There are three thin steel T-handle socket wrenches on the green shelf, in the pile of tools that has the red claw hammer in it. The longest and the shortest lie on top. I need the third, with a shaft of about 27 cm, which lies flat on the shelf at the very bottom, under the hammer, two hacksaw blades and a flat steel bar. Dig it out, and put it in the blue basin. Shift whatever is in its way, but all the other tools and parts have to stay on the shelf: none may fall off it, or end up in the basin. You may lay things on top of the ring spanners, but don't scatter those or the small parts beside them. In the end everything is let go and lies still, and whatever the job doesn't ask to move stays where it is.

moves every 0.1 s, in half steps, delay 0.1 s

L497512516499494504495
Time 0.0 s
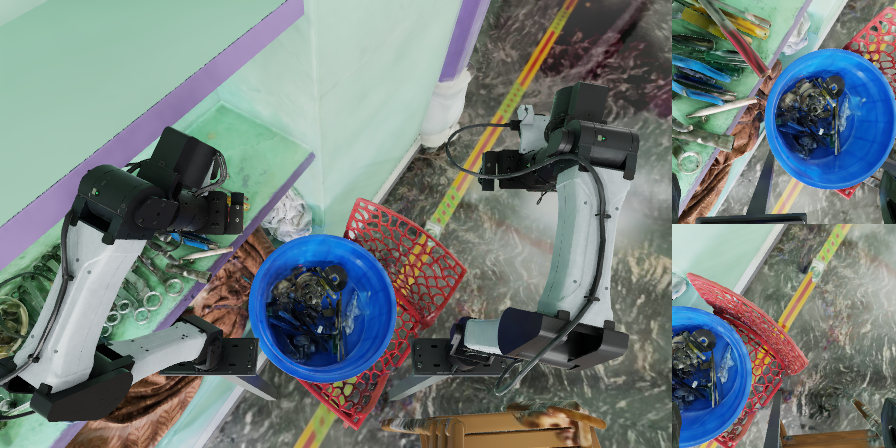C560 R582644360500588548600500499098 L446644339502588547600498499098

L493526529498486508495
L490540551496478513491
L482548564496470518493
L479538554499472516500
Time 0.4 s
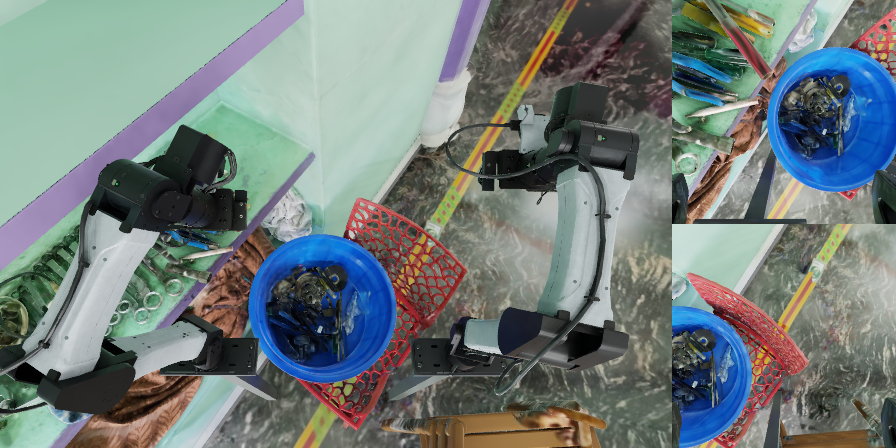C560 R582644360500588548600500499098 L446649344497590544600501503090

L473538552498470518491
L471536560502468520492
L472540562500466521500
L469546564499464523491
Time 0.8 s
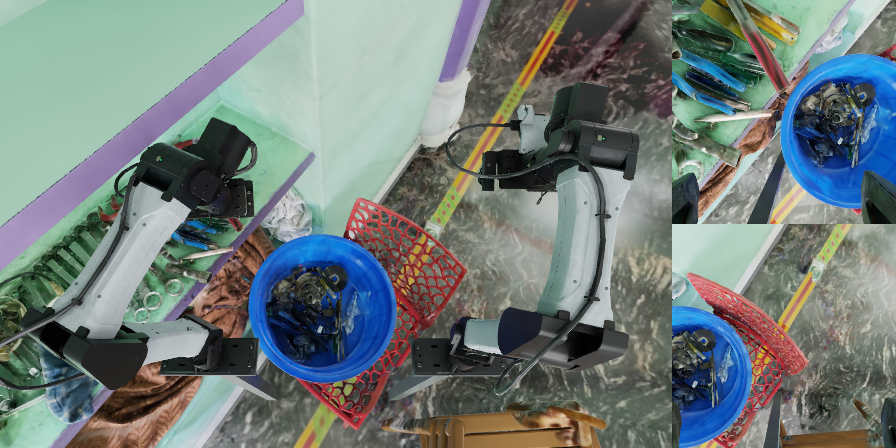C560 R582644360500588548600500499098 L445657352485591540598510515080

L469546566502464521491
L467544565502464521500
L465546564502464521492
L466544567502464521492
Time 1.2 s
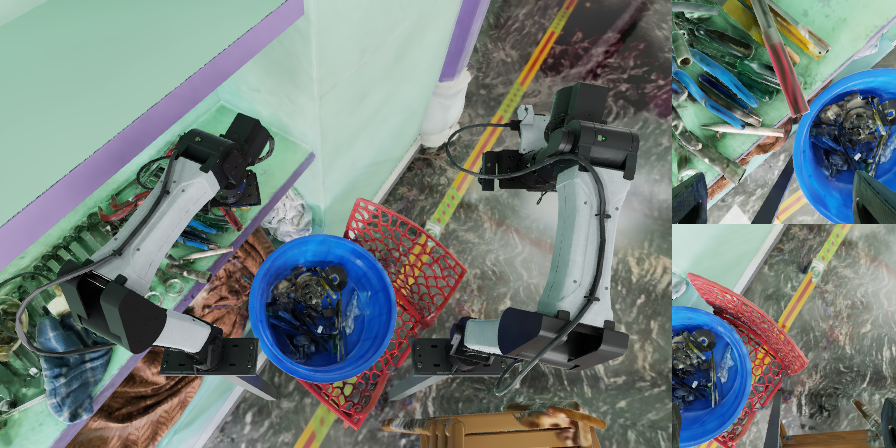C560 R582644360500588548600500499098 L443666362470590532593520529070

L468540568504466522500
L469536572506466521491
L468528580509466519491
L469522578509466519500
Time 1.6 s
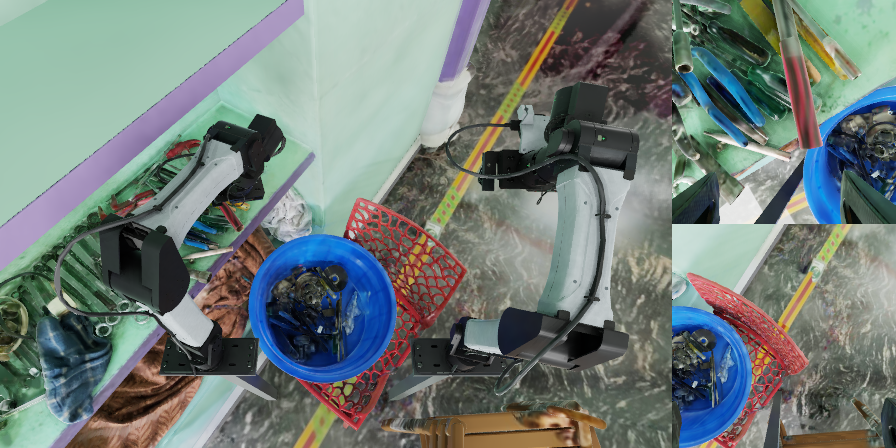C560 R582644360500588548600500499098 L440677371457588522585532541059

L467524580509466519492
L465526579509466519492
L463528578507464519500
L457528577505466516491
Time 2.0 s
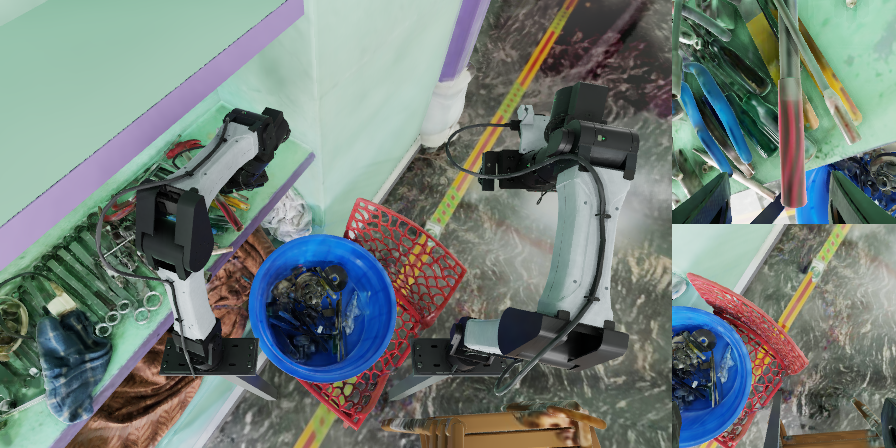C560 R582644360500588548600500499098 L437684383447584513575539554049

L453528577508466513491
L448528578509468511500
L439522575511470506492
L433520571513472500492
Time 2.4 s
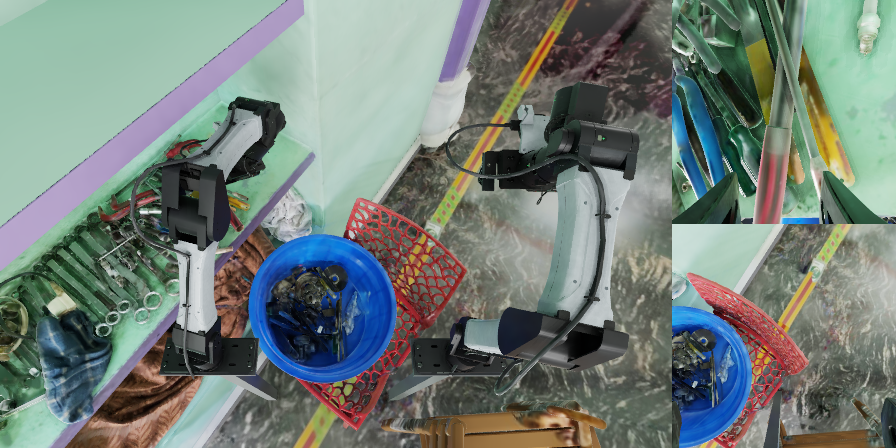C560 R582644360500588548600500499098 L431692394443582503563542565039

L426516567512472495500
L448506546509480497500
L448510540509484490494
L441508540511486485494
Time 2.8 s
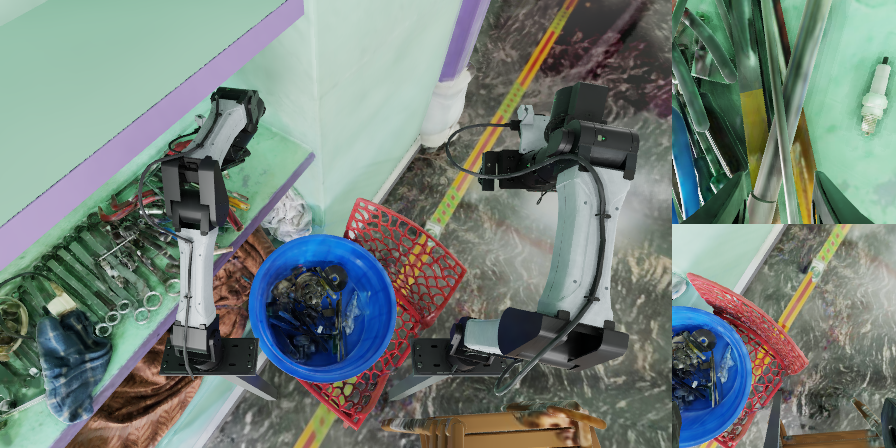C560 R582644360500588548600500499098 L421695403444583498555538574032

L428510549515484480500
L414512546515484478500
L415514543519488474500
L430514537516492476500
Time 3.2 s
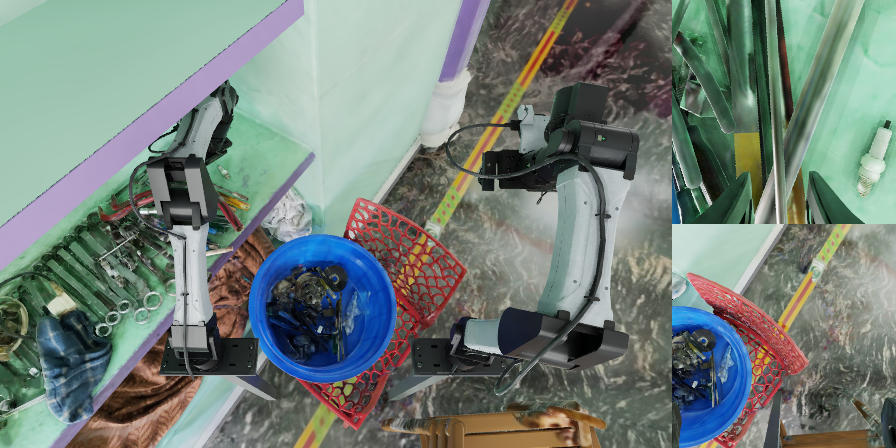C560 R582644360500588548600500499098 L409696409454589500550526583028

L440510529515496478500
L452508527515498480500
L459508523512500483500
L464506516509500486500
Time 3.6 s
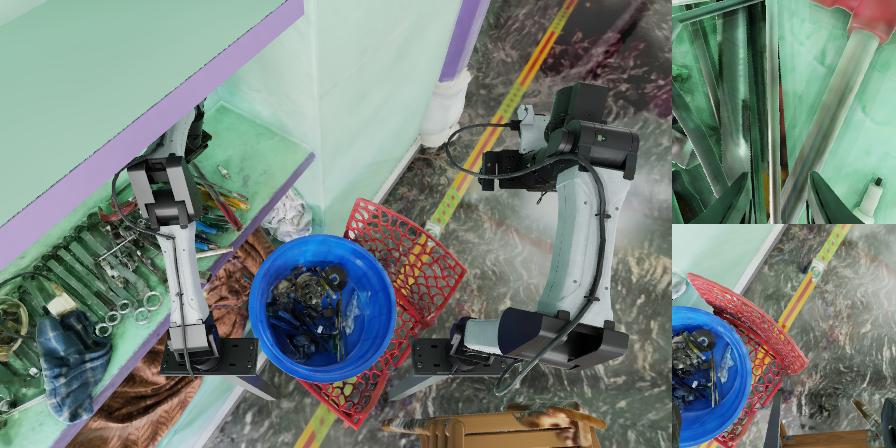C560 R582644360500588548600500499098 L399697412464593505547513587028

L474504517509502490500
L476504517509502492500
L477504512506502494500
L476504509506500494500
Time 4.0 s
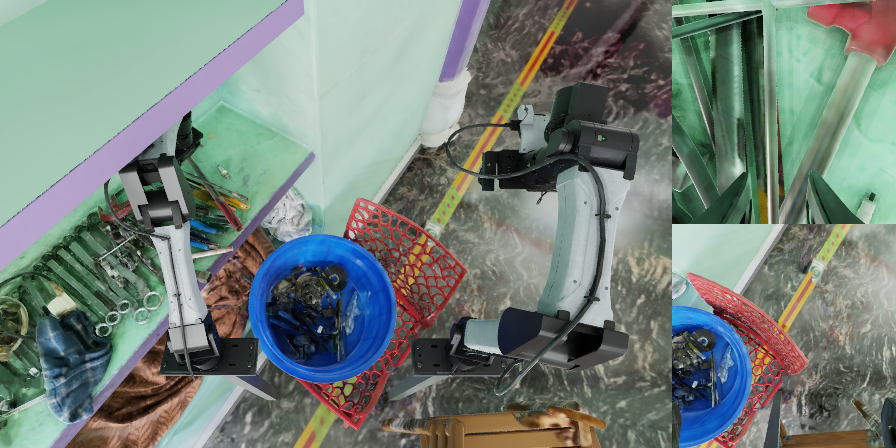C560 R582644360500588548600500499098 L396698414470595509547507588028

L472504510506500495500
L472504508506500495500
L474506509506500495500
L481506507
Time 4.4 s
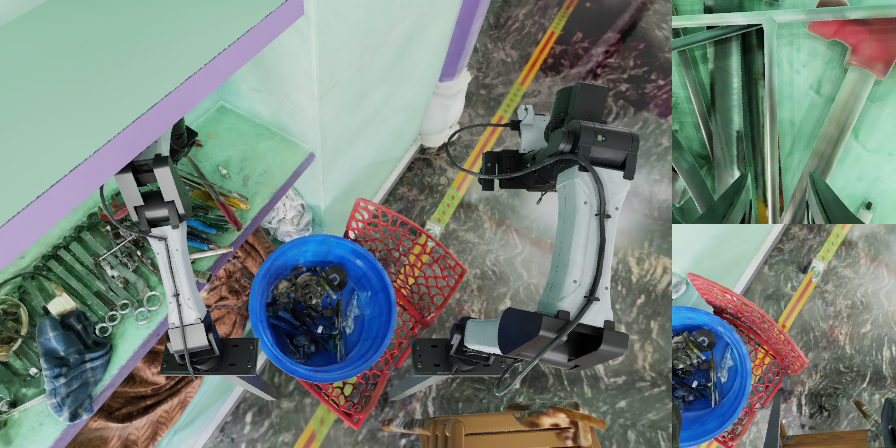C560 R582644360500588548600500499098 L393698415473595512547503588028

L486506504
L489506501
L489506501
L489506501
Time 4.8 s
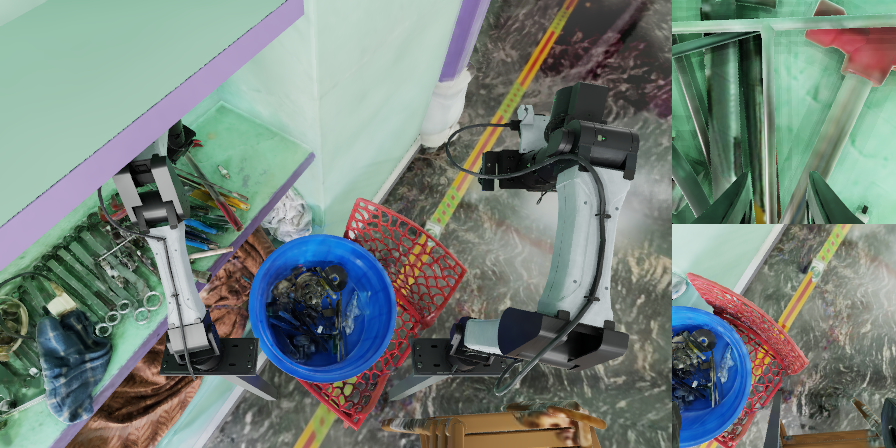C560 R582644360500588548600500499098 L392698415474596513547501588028

L489504501
L489504501
L489504501
L487504500
L489504501
L489504501
L490504499
L491504501
L491504501
L489504501
L491504501
L491504501
L491504501
L491504501
L491504501
L491502501
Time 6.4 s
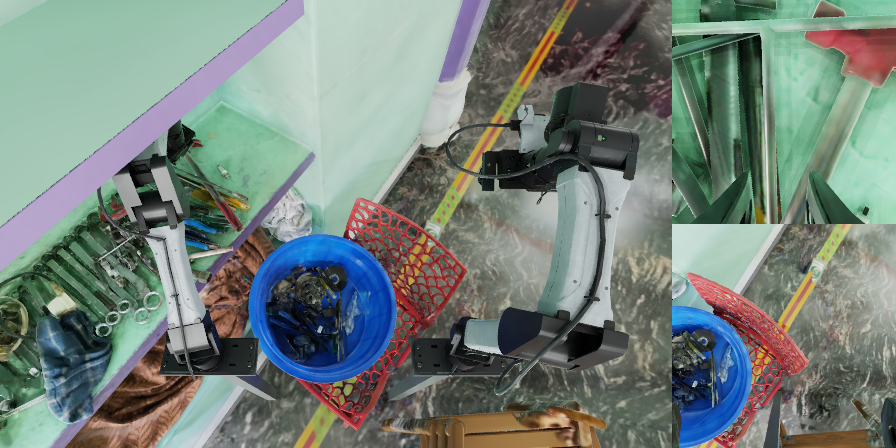C560 R582644360500588548600500499098 L392699415474596513547501588028

L494502500
L495502503
hold
hold
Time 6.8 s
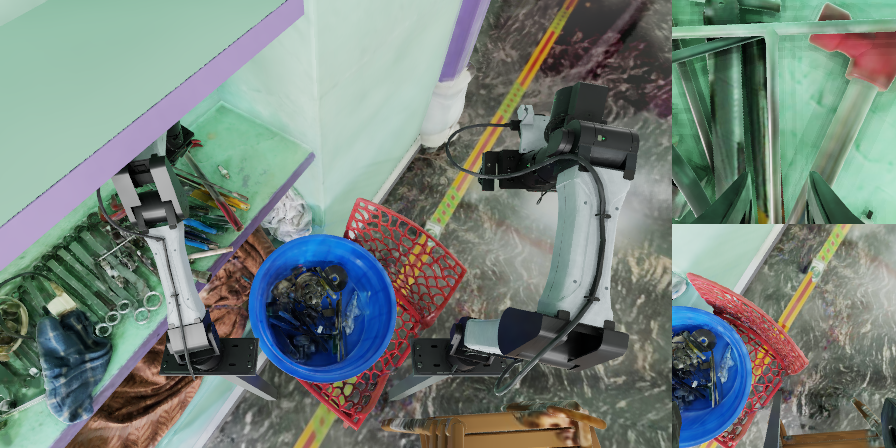C560 R582644360500588548600500499098 L391699415474596513547501588028

L494520498
L489538494502498501500
L492550485
L494534486
L500514494
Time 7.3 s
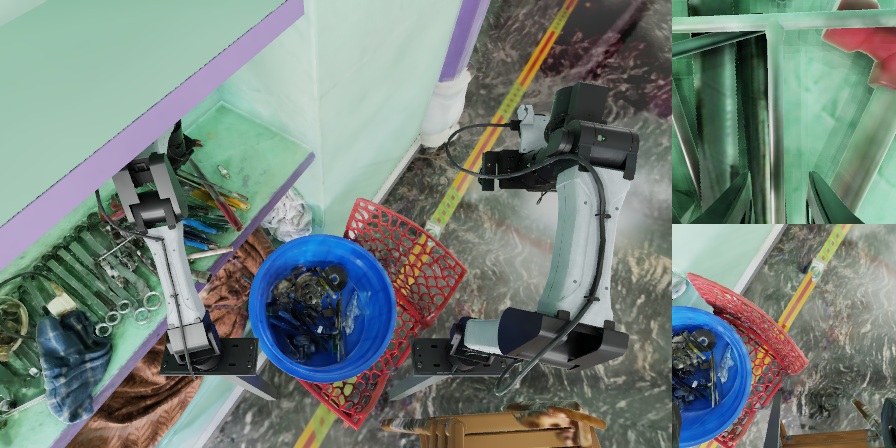C560 R582644360500588548600500499098 L390708415474596512546502589028

L502504494
L501496496
L503486499
L502482501504500501471
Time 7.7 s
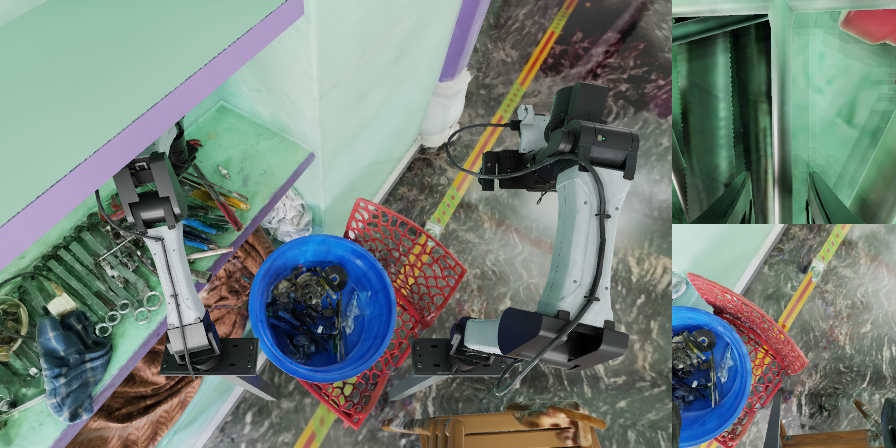C560 R582644360500588548600500499098 L390713414474596511546502589028

L503480499504500501471
L501478498504500501492
L501478498504500501492
L501478498504500501492
L501464498
L501448498
L503422497494500506492
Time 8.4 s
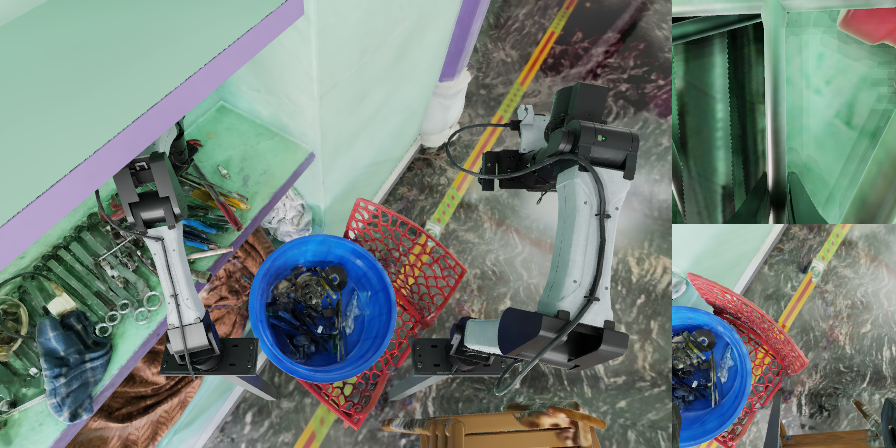C560 R582644360500588548600500499098 L390713414474596511546502589009

L504396501488500511492
L499414523500500515492
L495460523507500513492
L503494511501500509492
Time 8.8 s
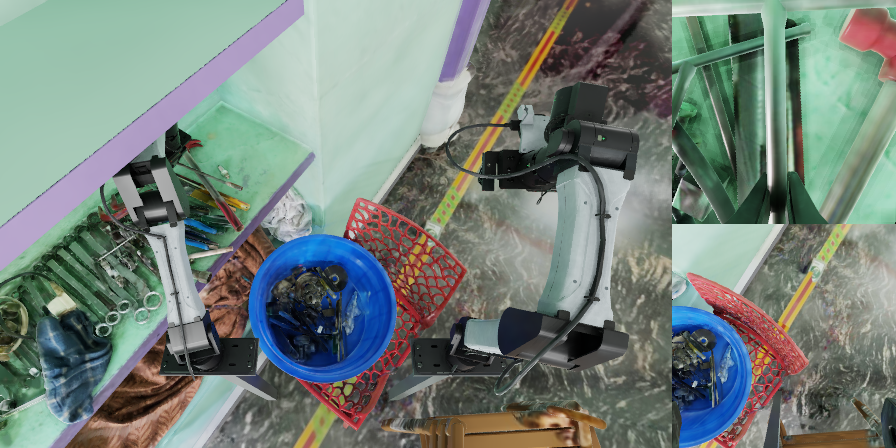C560 R582644360500588548600500499098 L389700413473596505546508588009

L506500506498500506492
L508498507
L508494507500500506492
L508488509504500508492
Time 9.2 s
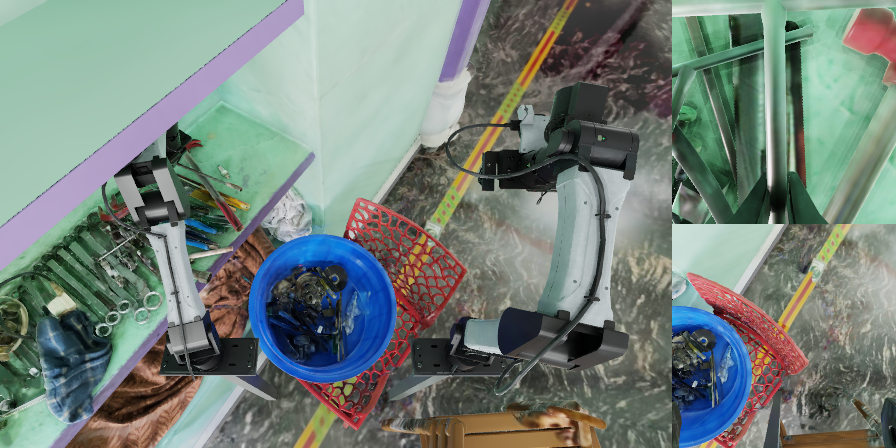C560 R582644360500588548600500499098 L388702412472596504546510588009

L508486509505500506492
L508486509503500505492
L509486505
L508486507503500505492
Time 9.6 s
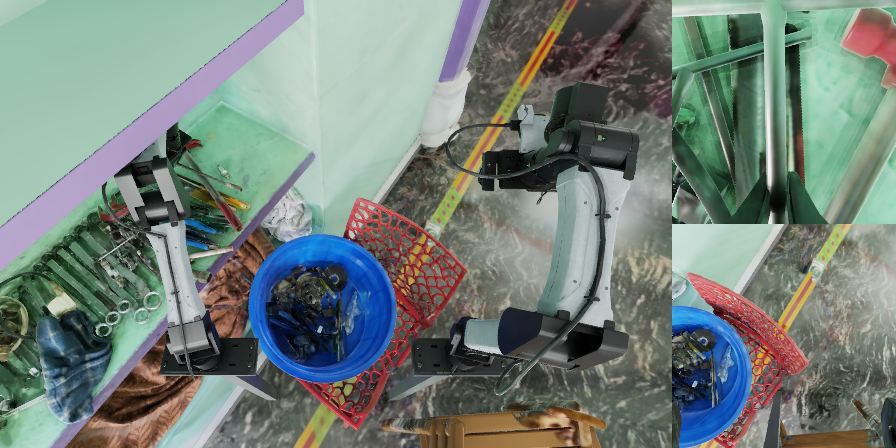C560 R582644360500588548600500499098 L388702413472596504546510588009

L510486509505500506492
L510486509505500506492
L508486509503500505492
L508486507
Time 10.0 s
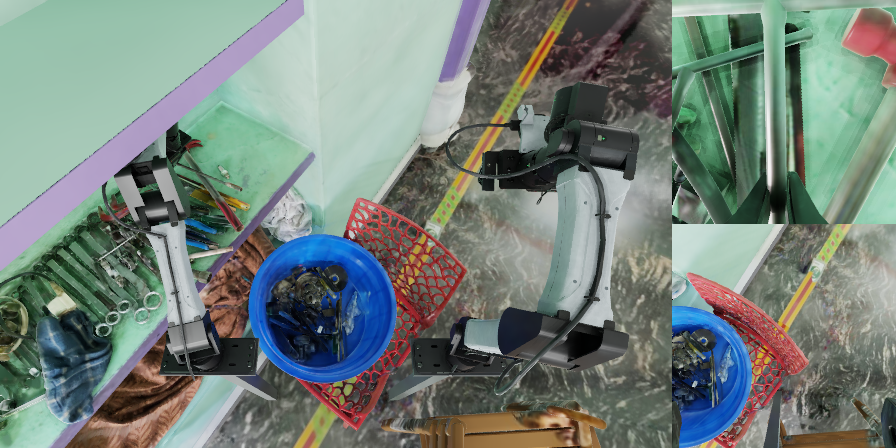C560 R582644360500588548600500499098 L388702413472596504546510588009

L510486507503500505492
L510488509505500506492
L510488509503500505492
L508488507503500505492
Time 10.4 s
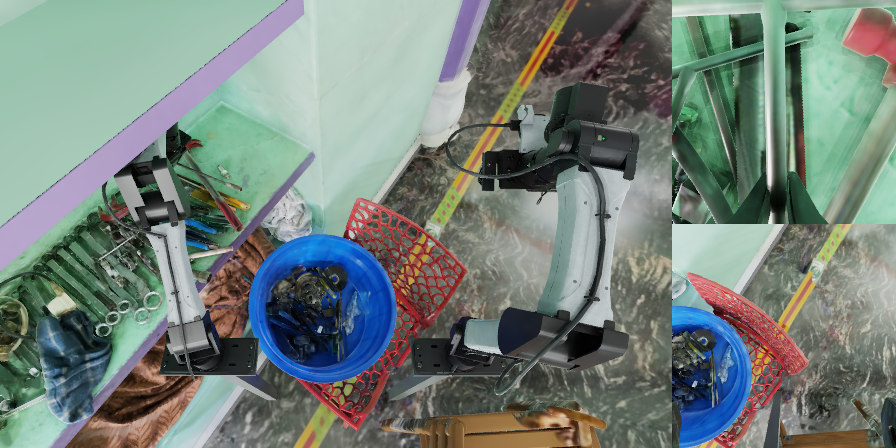C560 R582644360500588548600500499098 L388701413472596504546510588009

L508488507503500505492
L508488507503500505492
L508488507503500505492
L510488507503500505492
L510488507503500505492
L508488507503500505492
L523486514502508507492
L538484520504514508492
L560482529504526508492
L576480532503536509492
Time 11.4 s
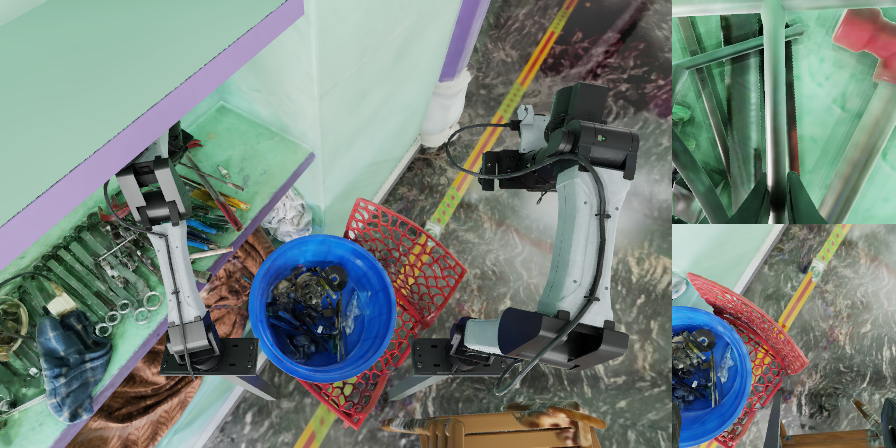C560 R582644360500588548600500499098 L391701414472596505548509587009

L587482531503544509492
L588480532505548512492
L562466522505534510492
L560454523508534509492
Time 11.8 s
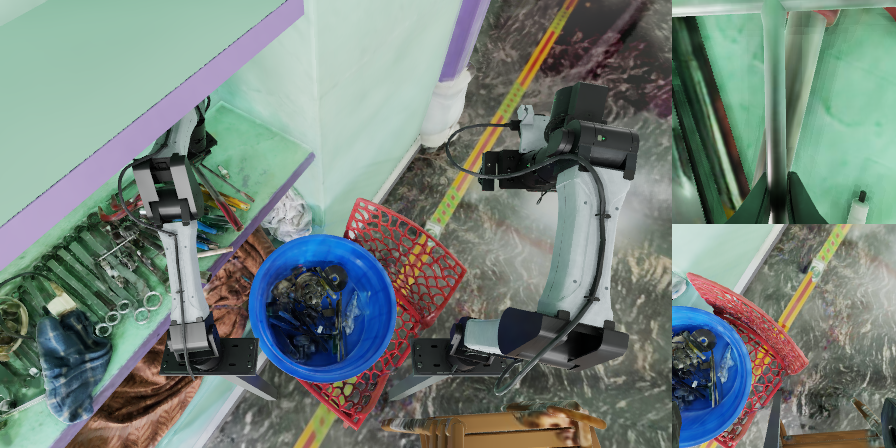C560 R582644360500588548600500499098 L404708419472596509565512575009

L564454529512538510492
L551456524512530510492
L567462521510536509492
L575464528512540510492
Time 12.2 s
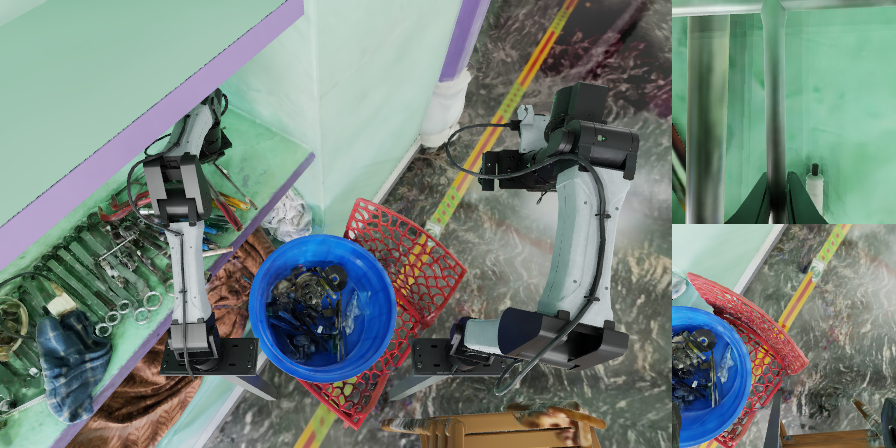C560 R582644360500588548600500499098 L412710422473595514576512564009

L558460522510532509492
L564460522510536509492
L571464529512538508492
L558464522510532507492
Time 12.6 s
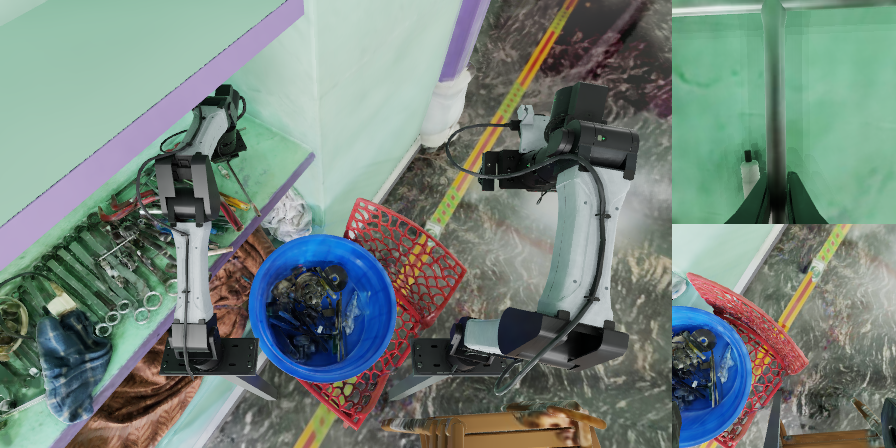C560 R582644360500588548600500499098 L421712426474594520586513550009

L561466519508532507492
L560470521510532507492
L545488516509524505492
L534502506505516504492
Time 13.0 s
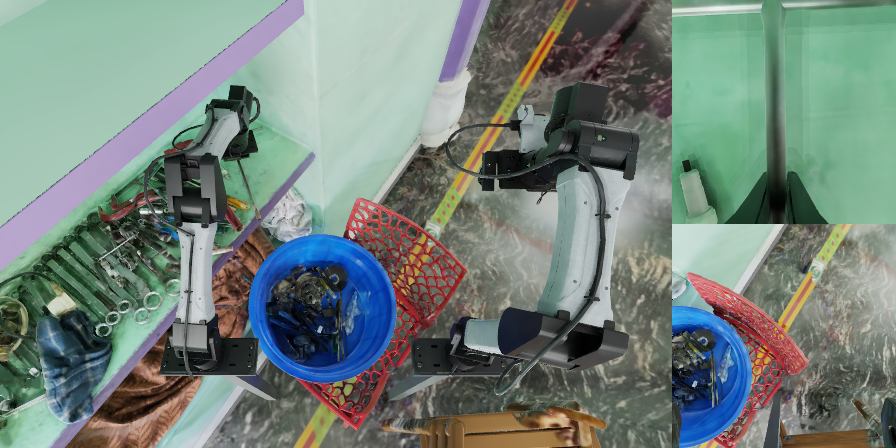C560 R582644360500588548600500499098 L429713429475593526592514536009

L520500502506508502492
L513496504506504502492
L514492502506504502492
L513496498
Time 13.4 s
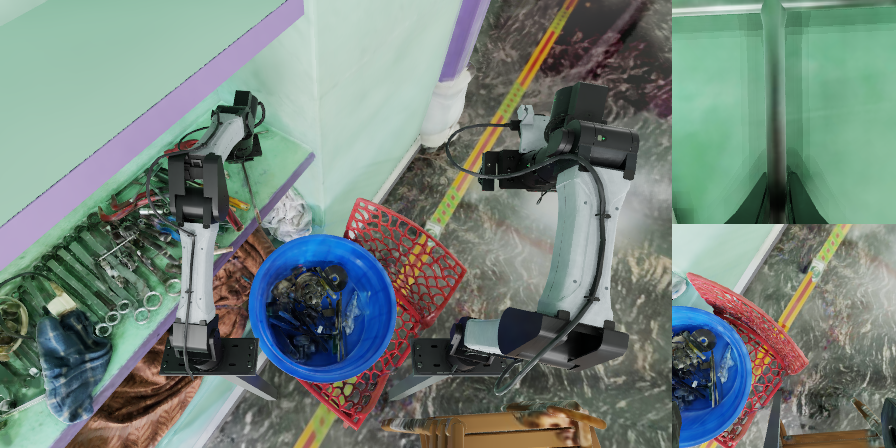C560 R582644360500588548600500499098 L431716430476593529593514533009

L514494496502504501520
L514494496499504502520
L514496496500504500515
L516498495
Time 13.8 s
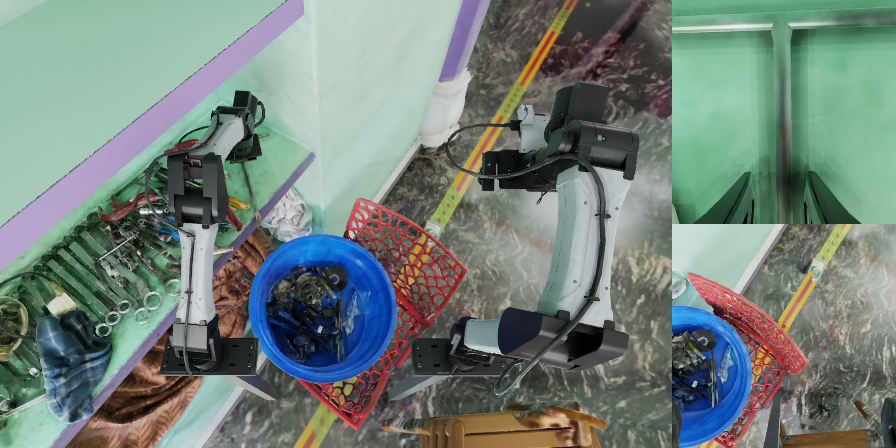C560 R582644360500588548600500499098 L430716430475592530593515533027

L516498495
L516498495
L516484495
L516470495
L516450495498502499505
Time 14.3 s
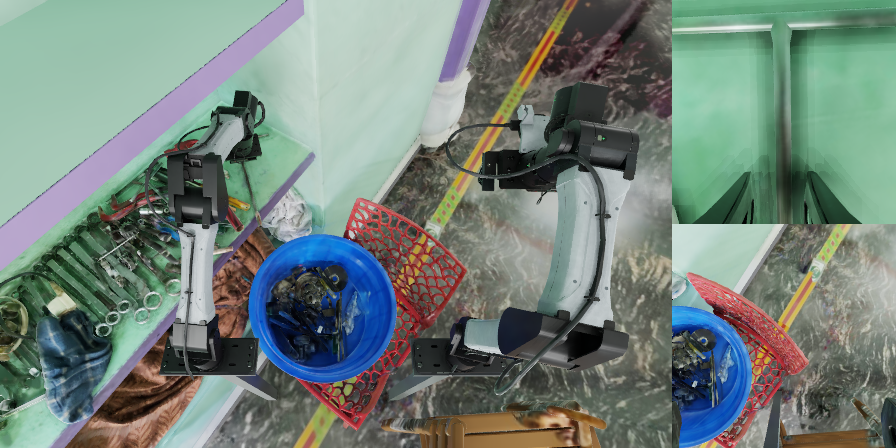C560 R582644360500588548600500499098 L430716430475592530593515533027

L516430501503502499505
L489428509510496495506
L461440504511488493500
L463448499509488492500
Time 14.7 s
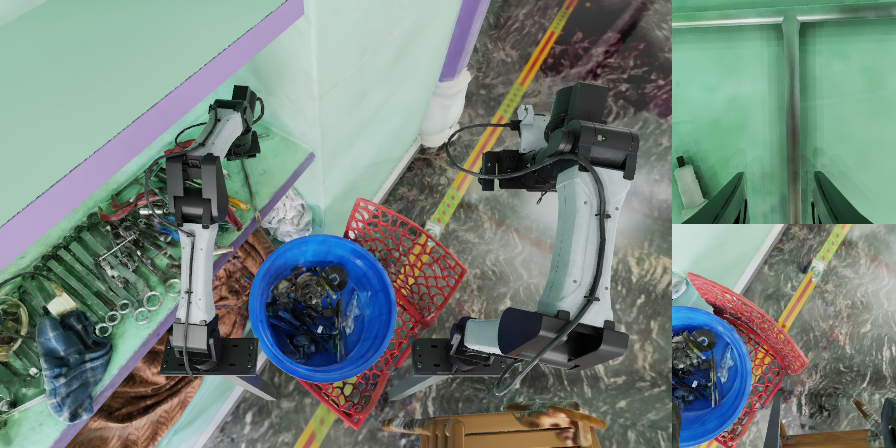C560 R582644360500588548600500499098 L430712428475593527593516532034

L440440496511482491505
L433432494511480491505
L428432488512476489500
L448440492511482491500
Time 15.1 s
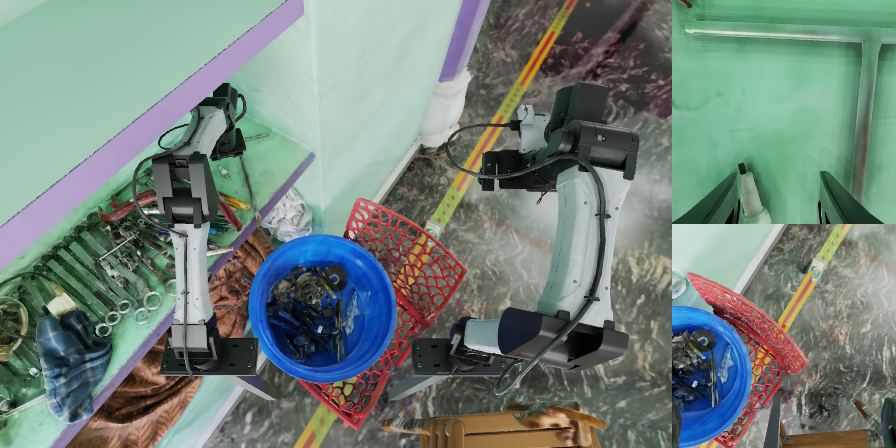C560 R582644360500588548600500499098 L419710427476594525591513540039

L448444492511482491505
L453448489511482491505
L449448488511482491500
L451446489511482491500
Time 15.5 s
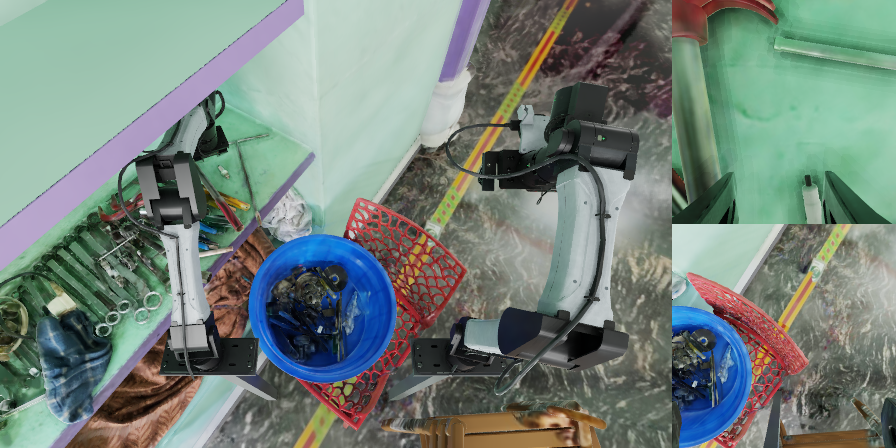C560 R582644360500588548600500499098 L409707425477594524587509549043

L467452492511486493500
L478460495511488493500
L484462497510490495500
L485464495510490495500
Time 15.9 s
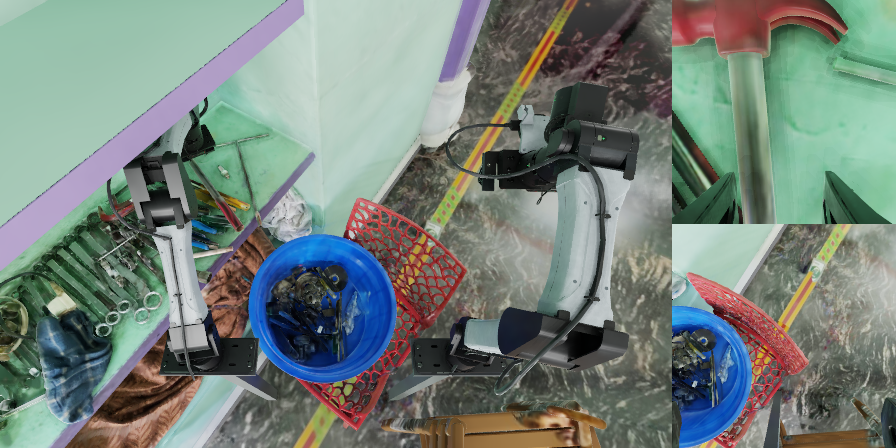C560 R582644360500588548600500499098 L402706423478595523583506555043

L485464495510492495500
L486464498512492495500
L487464500512492495500
L488464498509492497500
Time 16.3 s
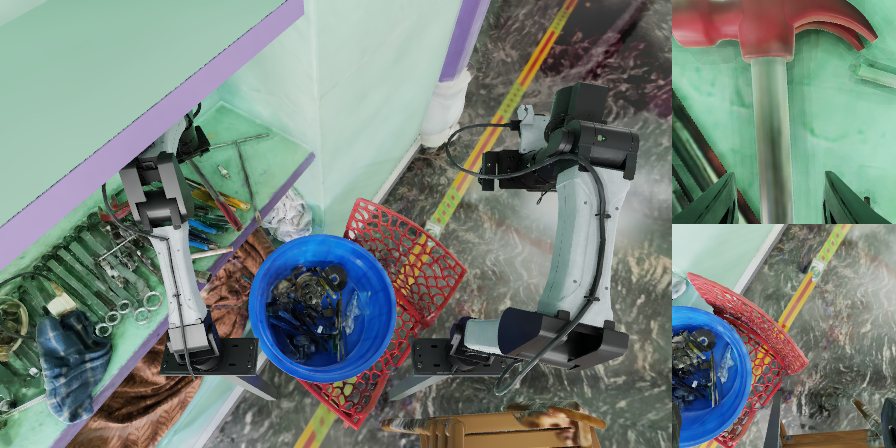C560 R582644360500588548600500499098 L399706422479595523582504557043

L488466498509492497500
L494464500509494497500
L497464501509496497500
L501464503509496499500
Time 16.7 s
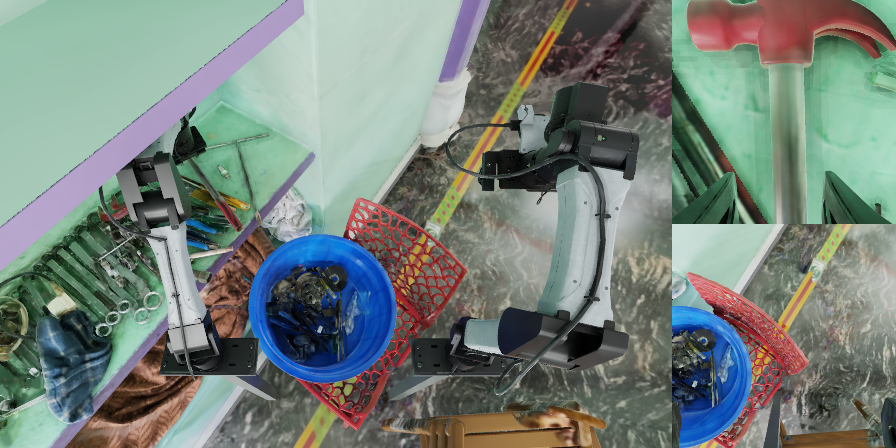C560 R582644360500588548600500499098 L396707422479595523580503559043

L503464503509496499500
L503464503509496499500
L503464503509496499500
L503464503509496499500
L503464503509496499500
L503464503508498500500
L502468501508498500500
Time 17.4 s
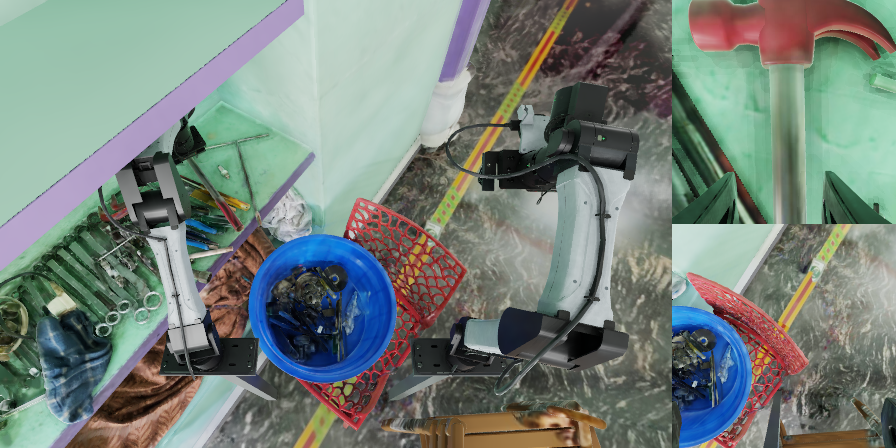C560 R582644360500588548600500499098 L396706422480595524580502560043

L502476501506498500500
L503488499
L502494501
L502496501
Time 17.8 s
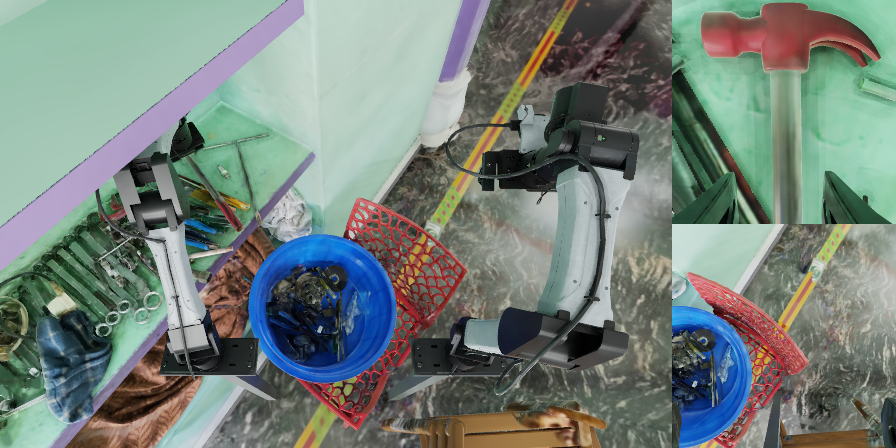C560 R582644360500588548600500499098 L396703422479594526579501561043

L502494501
L502494501
L502494501
L502494501
L502494501
L502494501
L502494501
L502494501
L502494501
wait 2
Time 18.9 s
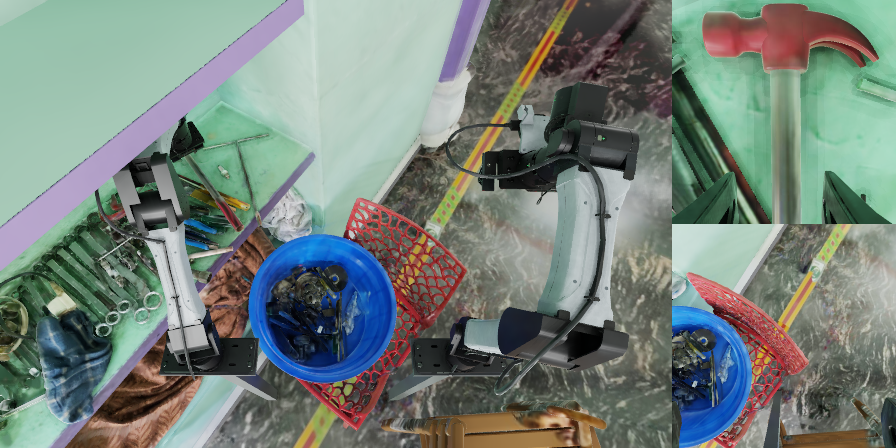C560 R582644360500588548600500499098 L397702422479594527579500561043

hold
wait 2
L503522503
L505542504
L504554499
